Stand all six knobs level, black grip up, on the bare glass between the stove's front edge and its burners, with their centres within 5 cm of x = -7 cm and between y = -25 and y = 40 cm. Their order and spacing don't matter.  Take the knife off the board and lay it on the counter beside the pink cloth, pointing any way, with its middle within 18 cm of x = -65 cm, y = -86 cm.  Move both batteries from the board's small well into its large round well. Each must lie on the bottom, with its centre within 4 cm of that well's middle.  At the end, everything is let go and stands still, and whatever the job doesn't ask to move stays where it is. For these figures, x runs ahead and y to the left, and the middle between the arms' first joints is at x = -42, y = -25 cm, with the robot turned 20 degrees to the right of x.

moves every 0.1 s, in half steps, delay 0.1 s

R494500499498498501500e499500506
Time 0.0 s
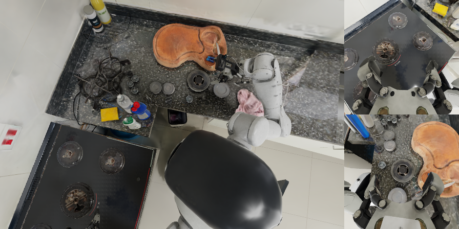C578 R549709353421559518520497598120e630711282 L403707183457559568583497555121e495710122

R479500498492494503500e498498521
R455500496485488506500e495496544
R435502494476484508500e491492564
R422506489469480506500e486484581
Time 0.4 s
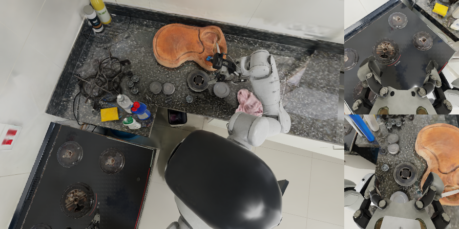C578 R543709352418557508514506599120e629710288 L403707183457559568583497555121e495710122

R415508486464476502500e481474594
R415512484462476496500e477464602
R421518484460480487500e471452604
R429524488459484478500e466438605
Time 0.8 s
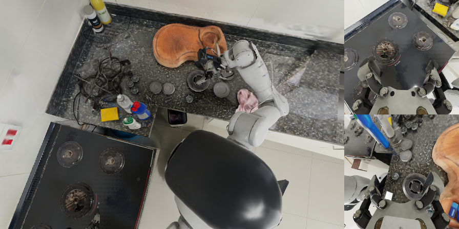C578 R526711349419556480500533594120e625704307 L403707183457559568583497555121e495710122

R444528499460490470500e461422602
R465532514466498461500e460410593
R486532531471506454500e459400578
R504528549476514451500e459394566
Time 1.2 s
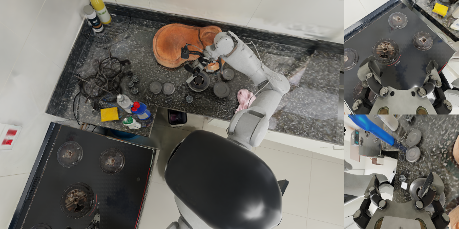C578 R516716349434564459506558581120e618688326 L403707183457559568583497555121e495710122

R525520566483524450500e464390549
R541506582491532454500e471390532
R552496589496534458500e472396519
R559486588500536463500e474400509
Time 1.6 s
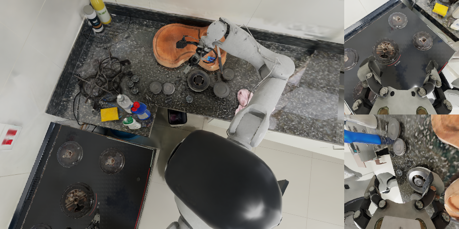C578 R521719362451578461540560569120e611667335 L403707183457559568583497555121e495710122

R560472590504536469500e482414499
R554468575506532478500e486434495
R544472555505524484500e491450494
R528480534504514489500e494470495
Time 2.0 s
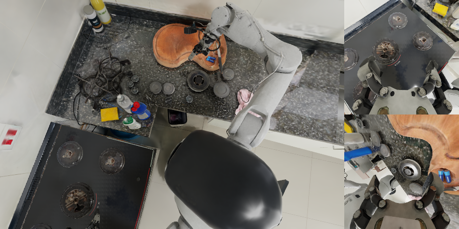C578 R532715378459587473566549557120e607651336 L403707183457559568583497555121e495710122

R512492516502506496500e496488498
R502498503
hold
hold
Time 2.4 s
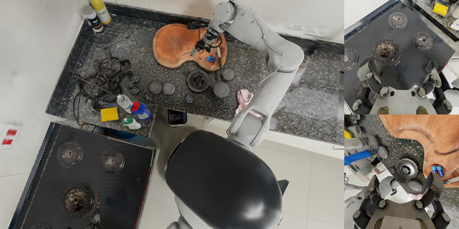C578 R534713381461589475570546554120e606648335 L403707183457559568583497555121e495710122

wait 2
R499502498e497492500
R495512494504502495500e492476496
R495526486506504488500e482456493
R503540480505508484500e473436488
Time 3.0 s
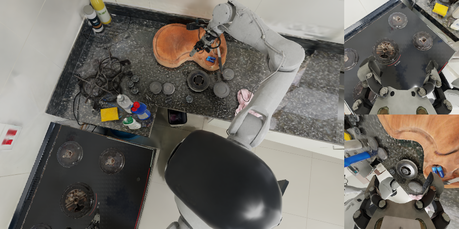C578 R533714381462590478572544554120e605644334 L403707183457559568583497555121e495710122

R523554480506514478500e464424482
R549562486508522474500e455416474
R577558492511530472500e449412466
R604550502517536470500e446416458
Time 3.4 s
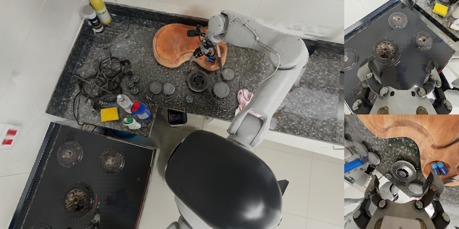C578 R538724379471595489584531545120e598629330 L403707183457559568583497555121e495710122

R624534509520540470500e444424455
R632514513521540472500e446434455
R625498514521536474500e453448458
R600490510517528480500e463462468
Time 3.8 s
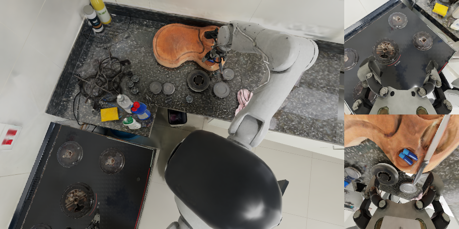C578 R561729382489599510597508522120e587614322 L403707183457559568583497555121e495710122

R565492504510518487500e477478480
R527496500504508495500e491492492
R508500497
hold
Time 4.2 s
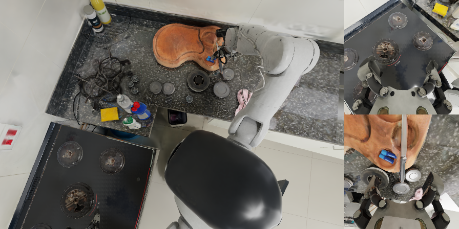C578 R572728383498598517599500511120e583610318 L403707183457559568583497555121e495710122

hold
hold
R500514497500500500460
R502526499500500500460
R502534496499500498460
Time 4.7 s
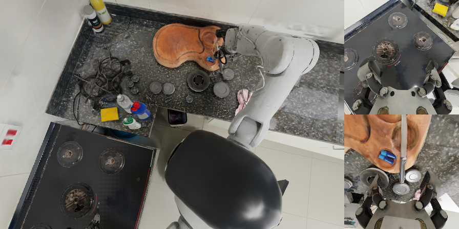C578 R572729384498598518599500511098e583610318 L403707183457559568583497555121e495710122

R500532497499498498460
R499532496498498501460
R499532498498500501475
R499528498500500500491
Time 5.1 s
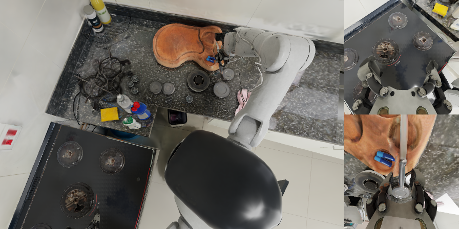C578 R572735383498598517599500511042e583613321 L403707183457559568583497555121e495710122

R500516500
R500506497
R499502498497498500463
R499502498497500500463
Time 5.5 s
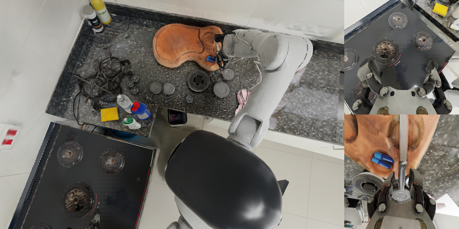C578 R573738383498598518599500511030e583614323 L403707183457559568583497555121e495710122

R500502500500500500477
R500502500500500500482
R499502498500500500482
R500502497500500500482
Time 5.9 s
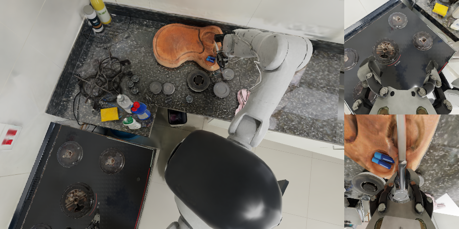C578 R572738383498598517599500511018e583614323 L403707183457559568583497555121e495710122

R500490497
R499478498
R500468503
R500468503
R500478503
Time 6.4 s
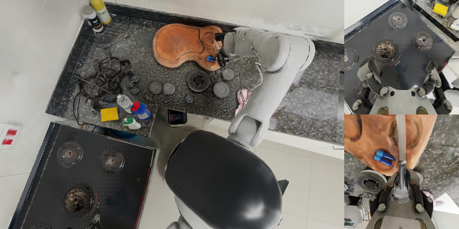C578 R572734383498599517599500511018e583612321 L403707183457559568583497555121e495710122

R498478501
R500472500
R500468503
R498468501
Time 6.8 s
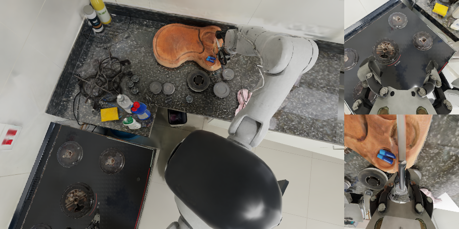C578 R572729383498599517599500511018e583610318 L403707183457559568583497555121e495710122

R498476501
R500488503
hold
hold
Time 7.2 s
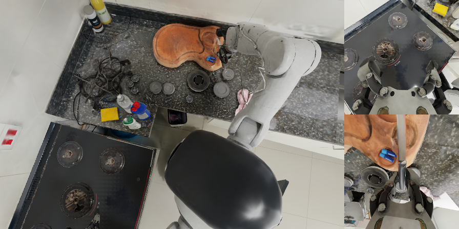C578 R572726383498599517599500511018e583609316 L403707183457559568583497555121e495710122

hold
R512502503e503502500
R546516508504498499490e508506507
R591534512506496498490e514514515
R627548500505496496490e517520522
R648552484502496496490e518524524
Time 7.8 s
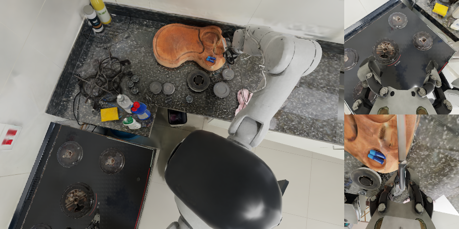C578 R584730385497598520599499515018e585610318 L403707183457559568583497555121e495710122

R652548463498496497490e521526524
R648542447496498498490e521526522
R627532440494500499490e519522518
R597522442494500499490e515518514
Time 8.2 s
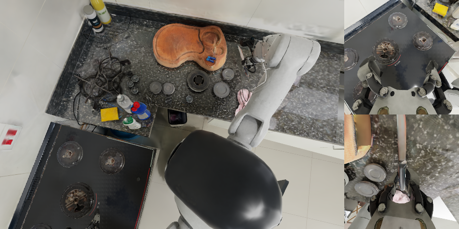C578 R612739377497598519598500519018e589615322 L403707183457559568583497555121e495710122

R560512463e509512508
R525504484e502506503
R506502495
hold
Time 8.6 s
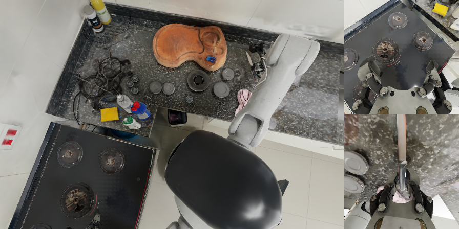C578 R623741371497598518598500519018e591617324 L403707183457559568583497555121e495710122

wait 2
R500514500
R500524500
R500530500
R501528502
